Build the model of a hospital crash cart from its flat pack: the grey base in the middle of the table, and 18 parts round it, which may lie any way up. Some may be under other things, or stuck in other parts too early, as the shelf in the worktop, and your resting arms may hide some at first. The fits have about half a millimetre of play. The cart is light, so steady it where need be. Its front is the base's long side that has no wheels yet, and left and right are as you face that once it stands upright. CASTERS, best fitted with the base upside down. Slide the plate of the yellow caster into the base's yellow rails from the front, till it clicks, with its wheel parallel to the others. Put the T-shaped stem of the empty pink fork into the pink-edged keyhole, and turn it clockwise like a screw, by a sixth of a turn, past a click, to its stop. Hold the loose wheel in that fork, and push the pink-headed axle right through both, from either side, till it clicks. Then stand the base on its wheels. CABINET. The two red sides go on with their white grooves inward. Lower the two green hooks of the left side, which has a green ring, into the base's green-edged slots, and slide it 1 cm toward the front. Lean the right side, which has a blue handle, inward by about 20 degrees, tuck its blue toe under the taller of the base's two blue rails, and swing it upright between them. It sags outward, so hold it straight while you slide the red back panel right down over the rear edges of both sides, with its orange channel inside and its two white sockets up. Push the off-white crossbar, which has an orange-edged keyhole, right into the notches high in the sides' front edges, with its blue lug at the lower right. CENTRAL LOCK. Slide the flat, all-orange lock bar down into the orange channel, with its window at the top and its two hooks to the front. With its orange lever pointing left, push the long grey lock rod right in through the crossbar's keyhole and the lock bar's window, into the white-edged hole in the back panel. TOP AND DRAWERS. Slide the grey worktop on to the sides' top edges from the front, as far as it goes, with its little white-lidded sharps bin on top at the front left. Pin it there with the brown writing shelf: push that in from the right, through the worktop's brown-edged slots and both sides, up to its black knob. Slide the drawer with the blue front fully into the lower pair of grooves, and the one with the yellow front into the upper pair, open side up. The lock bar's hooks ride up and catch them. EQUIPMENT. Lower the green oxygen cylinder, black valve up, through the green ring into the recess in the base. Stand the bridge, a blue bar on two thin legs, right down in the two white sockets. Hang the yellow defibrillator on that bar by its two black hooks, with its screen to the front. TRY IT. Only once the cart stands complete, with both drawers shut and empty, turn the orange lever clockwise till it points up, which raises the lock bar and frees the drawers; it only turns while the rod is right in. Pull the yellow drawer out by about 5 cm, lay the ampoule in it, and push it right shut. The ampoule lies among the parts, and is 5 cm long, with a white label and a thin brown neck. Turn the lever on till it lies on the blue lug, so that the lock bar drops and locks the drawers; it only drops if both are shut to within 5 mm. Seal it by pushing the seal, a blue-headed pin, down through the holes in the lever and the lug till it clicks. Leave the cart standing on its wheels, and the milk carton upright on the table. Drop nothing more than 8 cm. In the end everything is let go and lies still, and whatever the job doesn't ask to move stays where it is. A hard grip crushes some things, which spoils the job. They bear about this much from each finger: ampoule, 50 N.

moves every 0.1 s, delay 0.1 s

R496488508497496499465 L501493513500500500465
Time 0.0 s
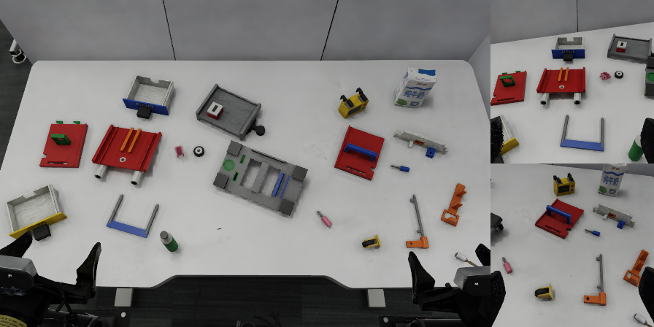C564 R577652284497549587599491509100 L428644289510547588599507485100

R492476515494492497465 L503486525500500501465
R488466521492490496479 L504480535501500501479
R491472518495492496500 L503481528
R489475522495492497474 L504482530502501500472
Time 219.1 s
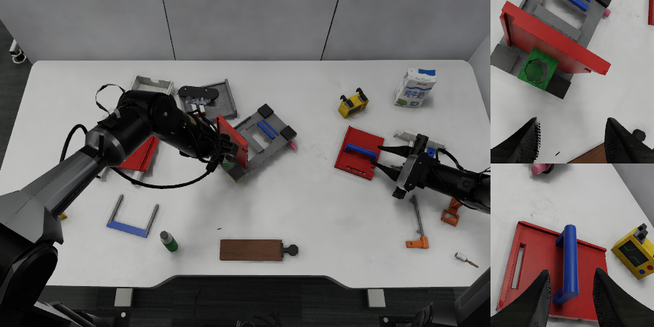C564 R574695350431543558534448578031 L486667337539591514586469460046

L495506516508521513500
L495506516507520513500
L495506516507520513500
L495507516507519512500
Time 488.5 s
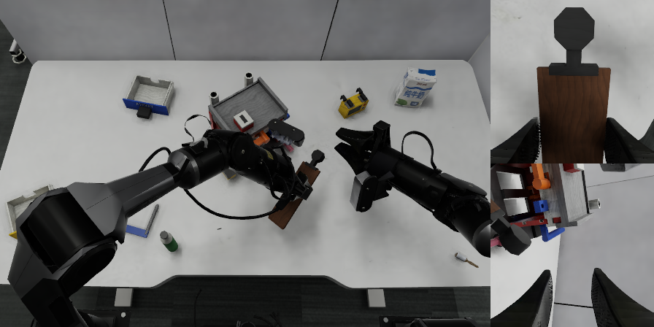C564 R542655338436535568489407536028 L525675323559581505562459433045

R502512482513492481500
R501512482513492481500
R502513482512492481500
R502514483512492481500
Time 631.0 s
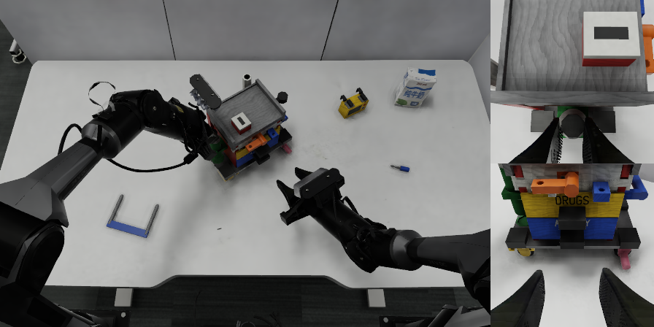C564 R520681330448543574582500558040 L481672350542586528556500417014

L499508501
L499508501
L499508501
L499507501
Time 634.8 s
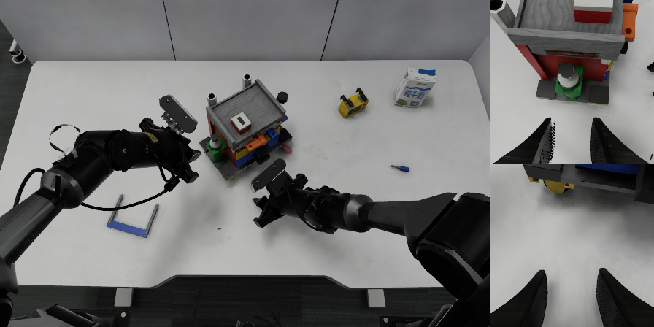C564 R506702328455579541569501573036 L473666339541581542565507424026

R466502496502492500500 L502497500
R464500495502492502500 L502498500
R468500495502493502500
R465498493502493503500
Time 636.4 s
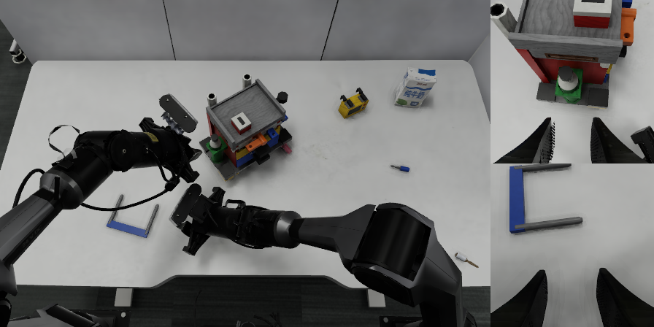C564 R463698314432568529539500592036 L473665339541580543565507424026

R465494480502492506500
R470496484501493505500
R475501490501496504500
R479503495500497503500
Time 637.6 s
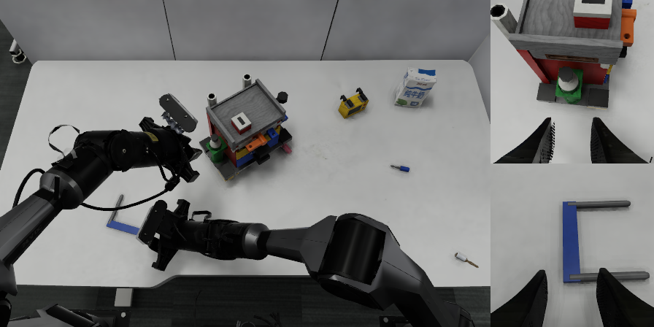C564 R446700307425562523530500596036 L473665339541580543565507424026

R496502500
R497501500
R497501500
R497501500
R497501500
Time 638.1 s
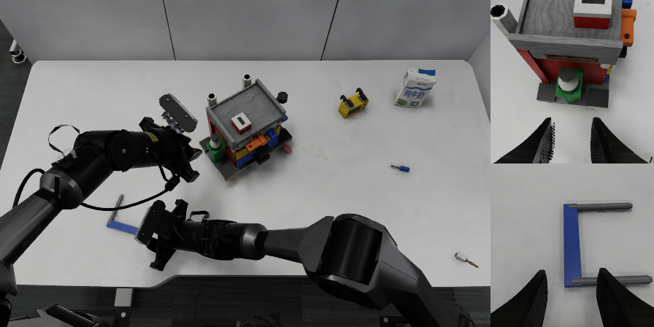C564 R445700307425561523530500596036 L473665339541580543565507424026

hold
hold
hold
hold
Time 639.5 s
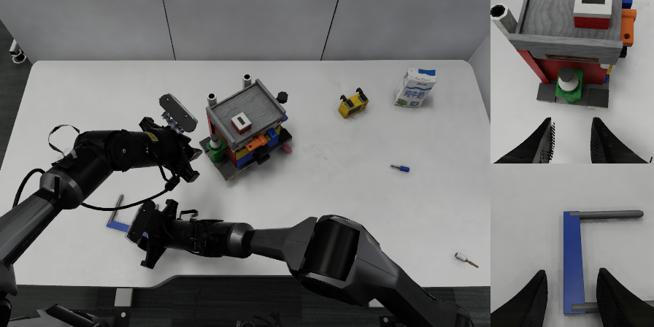C564 R439705309424561523529500596036 L473665339541580543565507424026

R494506502
R495504501
R497502501
hold
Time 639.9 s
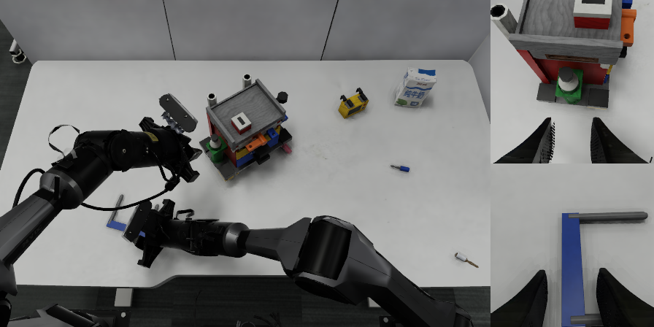C564 R437706310424561523529500596036 L473665339541580543565507424026

hold
hold
hold
R501500500500499500465
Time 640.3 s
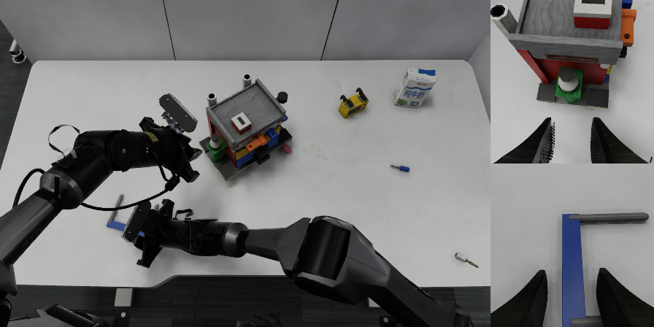C564 R436706310424561523529500596036 L473665339541580543565507424026

R500500500500499500465
R500500500500500500479
R501500501500500500486
R501500501501500500486
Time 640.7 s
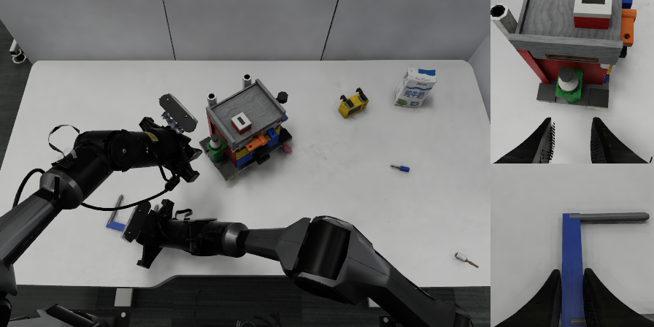C564 R436706309424561522528500596015 L473665339541580543565507424026

R500500501500500500486
hold
hold
hold
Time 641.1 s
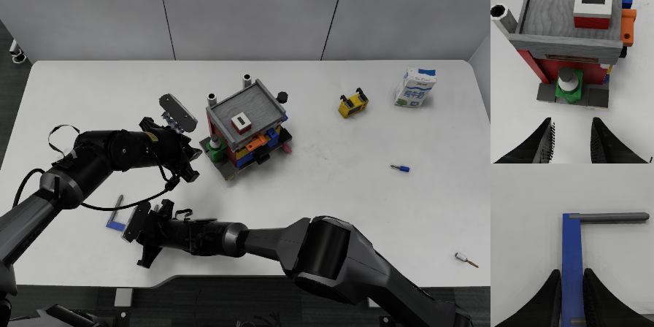C564 R436706309424561522528500596015 L473665339541580543565507424026

hold
R500497500
R500495499
R500491498499499500490 L490502507506500505500
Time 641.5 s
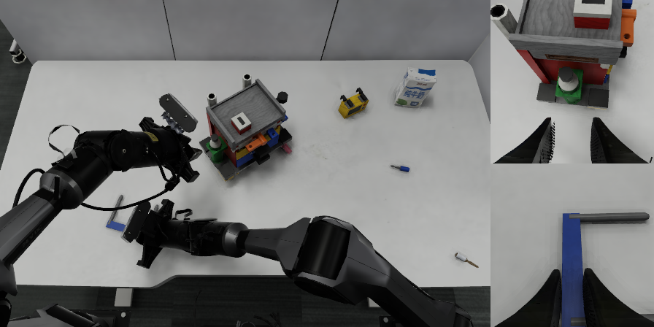C564 R436706309424561522528500596015 L473665339541580543565507424026

R501488498 L481503514512500510500
R501484499 L476503519517501514500
R501479501 L475502519518502516500
R510478497495497502490 L478499518519504515500
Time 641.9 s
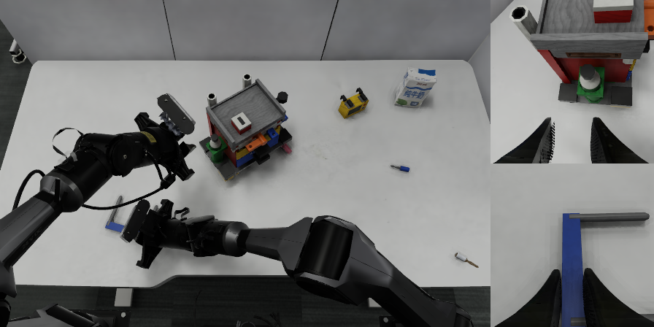C564 R436705308424562521527501596015 L469665343535578552563522425026

R519478492490494504490 L481497517519505514500
R529484482484491505490 L486494515519507513500
R534490477482489505490 L489492514519508512500
R524493481486492504490 L493494509513506508500
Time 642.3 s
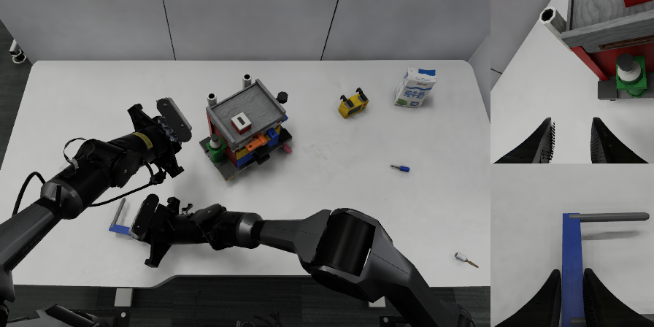C564 R442700305421561509521513597015 L464664349527571565552546428026

R524492479486492504490 L496493507513507507500
R527491477485491505490 L498493506514508507500
R532488473482491505490 L501491505517511509500
R533486472481491506490 L504491503518514510500
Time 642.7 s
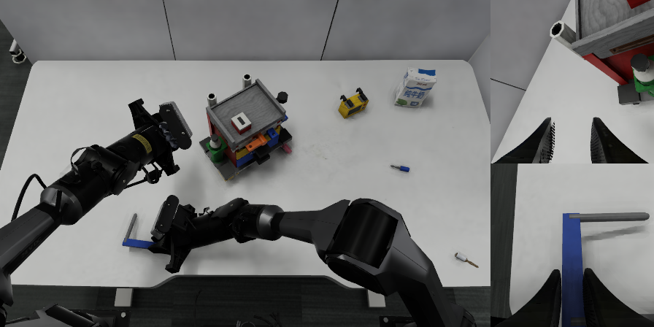C564 R451699298419558492512530595015 L464662351529562573542560432026

R534483473482493506490 L507491500516515509500
R536480474482494506490 L510492497515515508500
R528481481486495505490 L508494496511512505500
R529478484487497505490 L509496494509511504500
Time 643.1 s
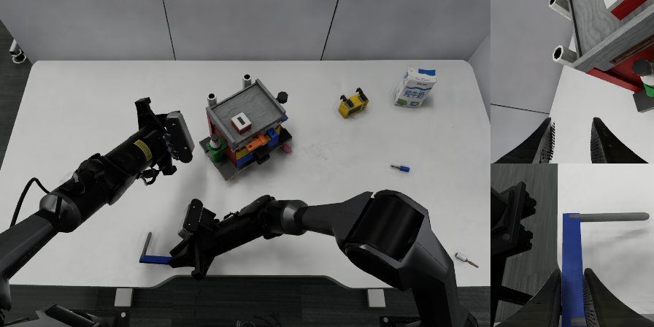C564 R461695291417551477505547588015 L466659352534553577527573437026

R532476486487499506490 L509497493508511503500
R537473486487500506490 L511497492508511503500
R526479490491500505490 L508498493506508502500
R526478495493503505490 L508499491505509502500
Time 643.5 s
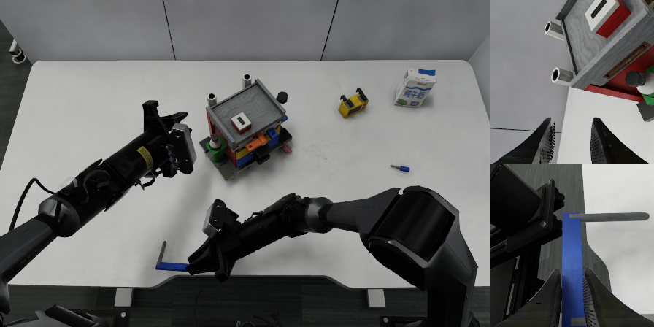C564 R472688286415543469501560580015 L470658350543547577514581443026

R530476499495506506490 L510500489506511502500
R536472501495509506490 L513500486506513503500
R525477502497507506490 L510500489504510502500
R525480507500510505490 L511501486504511501500
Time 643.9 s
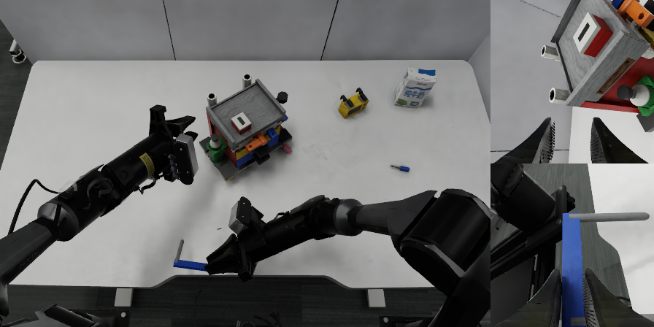C564 R481683285412538471503564577015 L473657348550544575506584447026

R529481512503514504490 L514502482505513501500
R529482513504514503490 L514503481504513502500
R531486518507517501490 L516504476505516502500
R534490522509519498490 L518506471505519503500
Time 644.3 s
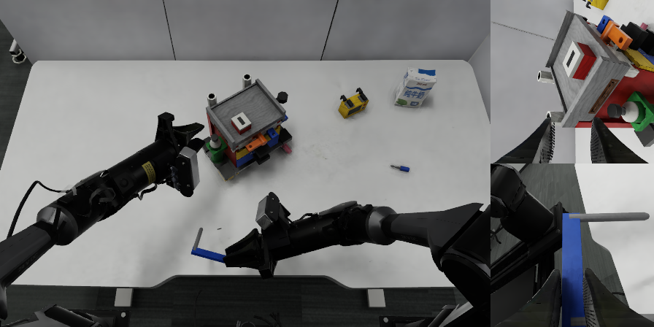C564 R490676288407535485511563577015 L478657343559541569497587451026

R526495517507515498490 L514505476503515501500
R529497516507516497490 L514506473502515501500
R534498516507518497490 L515508469501517501500
R528499513506515497490 L511507473500514501500
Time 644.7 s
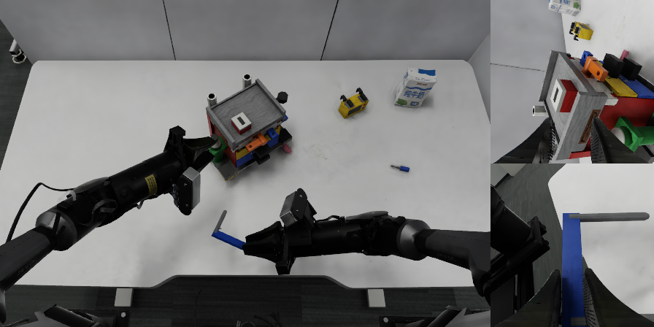C564 R500674293407538504526556578015 L483658335570539559486589457026

R531501512506515496490 L511509470500515501500
R536502512507517496490 L511510465500517501500
R532503509506514496490 L509509470499514501500
R520503506504509497490 L509510465498516501500
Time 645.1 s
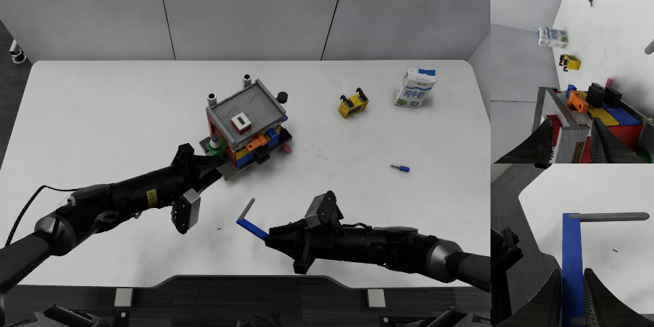C564 R510674297411541522541550576015 L487660326579539547478590462026

R509501503502504499490 L509511461498517502500
R504500501 L506510466497515501500
R503500501 L506511464497515501500
R502500500 L505511464496515501500
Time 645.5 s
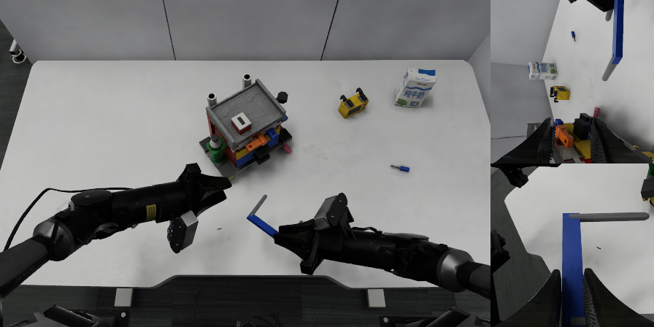C564 R513674298413542527546547575015 L490662316585541533470589466026

L504511464496514501500
L502509473496510501500
L506509480497507500500
L510510485497505500500
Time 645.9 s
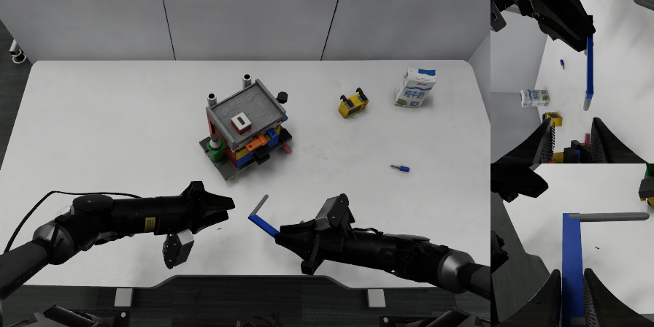C564 R514674298413542528547547575015 L492665307588542520465588469026

L511511487497505500500
L509512490496503501500
L507512492496502501500
L507511493497502501500
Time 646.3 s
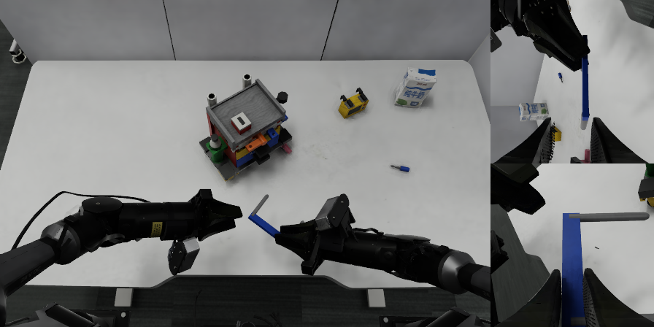C564 R514674298413541528547547575015 L495666303590542515464589471026

L506512495497501501500
L505512495497501502500
L504511496497501502500
L502510497497500502500
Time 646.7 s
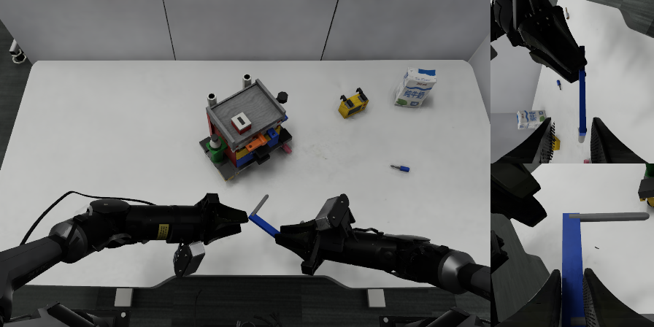C564 R514674298413541528547547575015 L498667302590542512463588471026

L500508499
L499507500
L499506500
L499507500
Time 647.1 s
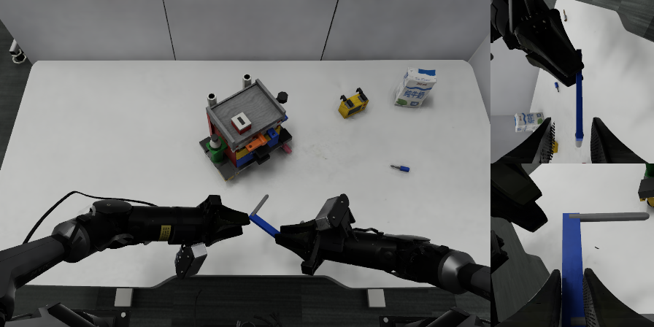C564 R514674298413541528547547575015 L498668301590542512462588471026

L499507500
L499505500
L499503499
L499502499
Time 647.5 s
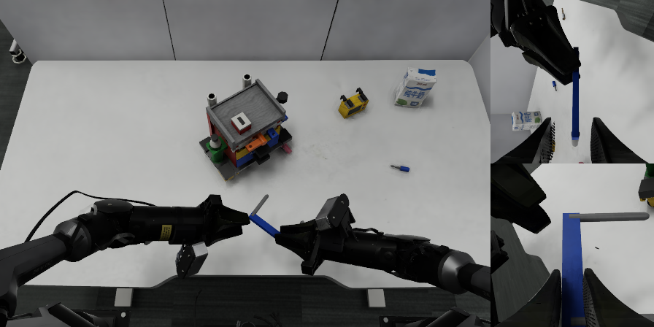C564 R514674298413541528547547575015 L498669302590543512462587470026

L499502499
L499502498
hold
hold
hold
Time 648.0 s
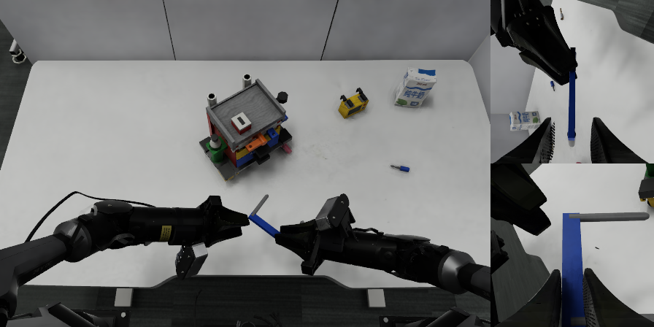C564 R514674298413541528547547575015 L498669301589544512462587469026

hold
L507503502
L513505503
L516506504
L512502505
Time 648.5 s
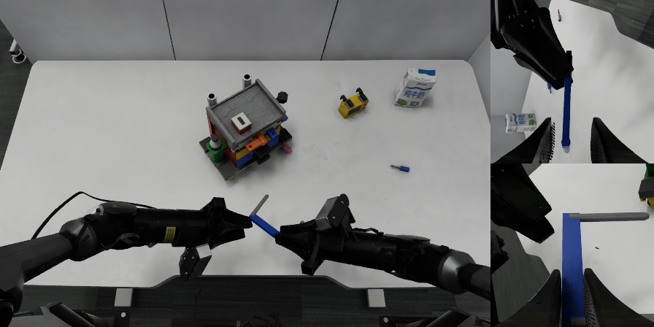C564 R514674298413541528547547575015 L500671301589544510461586467026

L511500506503499499500
L510499506503499499500
L511500506503500499500
L510500506503500499500
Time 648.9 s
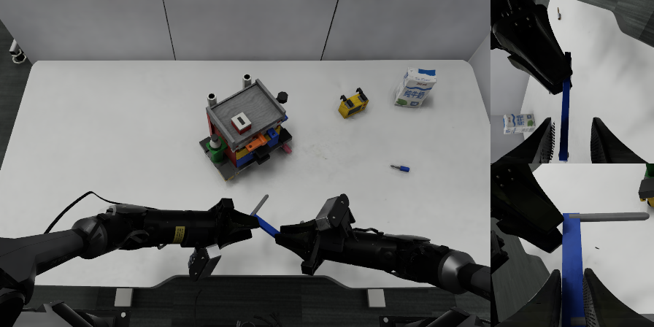C564 R514674298413541528547547575015 L503673301589544511461586467026

L510500505503500499500
L510499505
L509498505
L506497505
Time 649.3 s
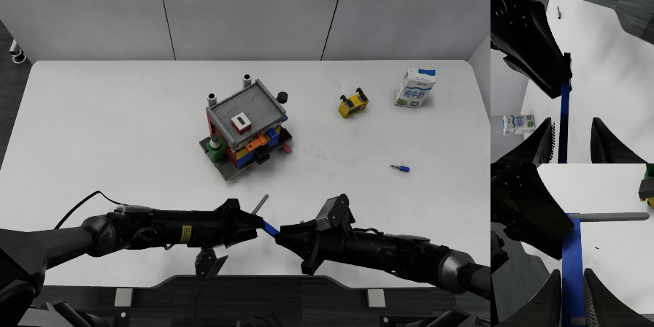C564 R514674298413541528547547575015 L505674302589544512462586468026

L504497504
L503496503
L503496503
L503496503
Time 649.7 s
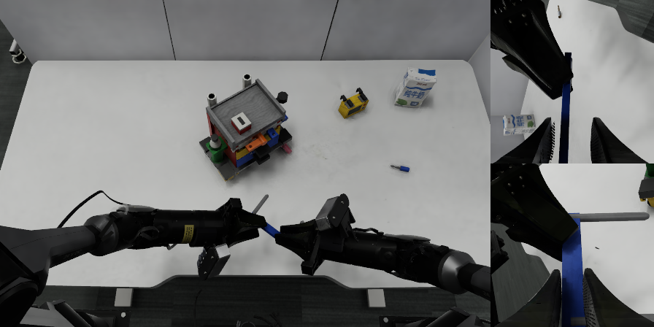C564 R514674298413541528547547575015 L506674302589544512462587468026

L502497503
L501498502501500500474
L500499501501500500474
L500500500500500500488
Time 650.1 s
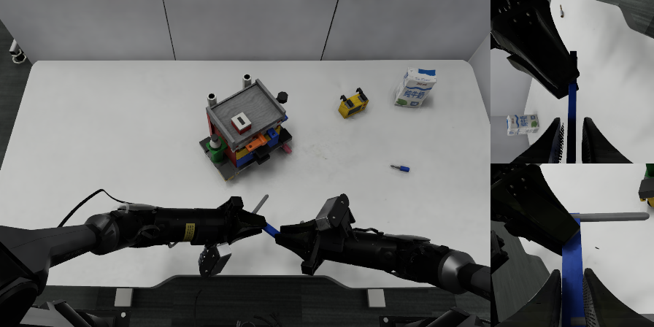C564 R514674298413541528547547575015 L507674303589543513462587469009

hold
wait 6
R500499500499500500520
R500500500499500500520
R500500500500500500515
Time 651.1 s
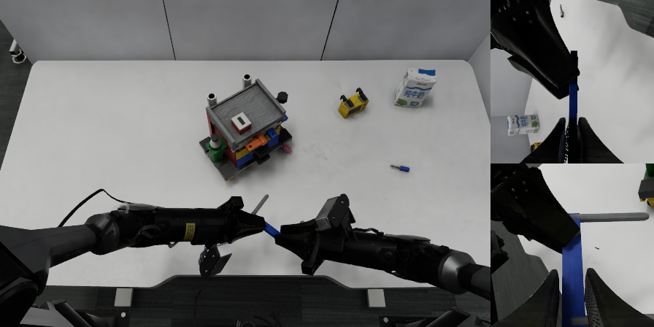C564 R514674298413541528547547575025 L507674303589543513462587470006

hold
hold
hold
hold
